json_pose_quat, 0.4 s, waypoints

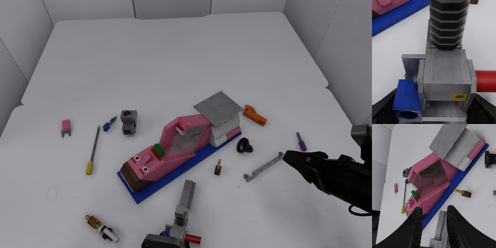R 249 -192 266, 75 46 -47, -3 -70 -72, 24. L 187 52 23, 79 -22 -57, -27 -96 0, 57. Camera 7 37 688, 63 -5 -77, -8 -100 0
{"right": {"position": [0.249, -0.192, 0.266], "rotation": [0.349, -0.840, 0.174, -0.377], "gripper": 0.024}, "left": {"position": [0.187, 0.052, 0.023], "rotation": [0.063, 0.878, -0.120, 0.460], "gripper": 0.057}}

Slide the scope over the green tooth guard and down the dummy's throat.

{"right": {"position": [0.250, -0.192, 0.265], "gripper": 0.025}, "left": {"position": [0.236, 0.085, 0.181], "rotation": [0.133, 0.832, -0.263, 0.470], "gripper": 0.016}}
